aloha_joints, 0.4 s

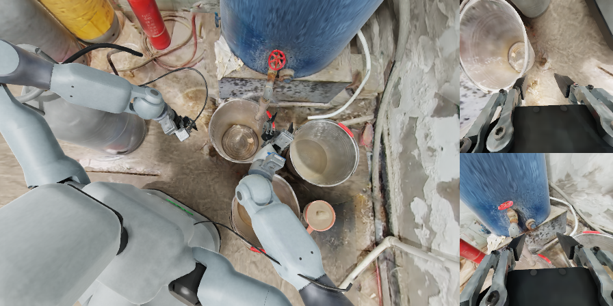R joints -95 -29 52 136 123 24 45, 537 -227 617, 94 5 -34, -2 -98 -20, 65. L joints 115 51 -62 -120 -42 14 29, 373 95 389, 9 -32 -94, -86 46 -24, 55. Camera 225 -186 1325, 16 9 -98, 49 -87 0
[2.002, 0.888, -1.089, -2.096, -0.741, 0.241, 0.514, 0.54, -1.653, -0.501, 0.905, 2.379, 2.148, 0.424, 0.790, 0.64]

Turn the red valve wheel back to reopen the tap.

[2.002, 0.888, -1.089, -2.096, -0.741, 0.241, 0.514, 0.55, -1.954, -0.877, 1.215, 2.175, 2.054, 0.628, 1.013, 0.65]
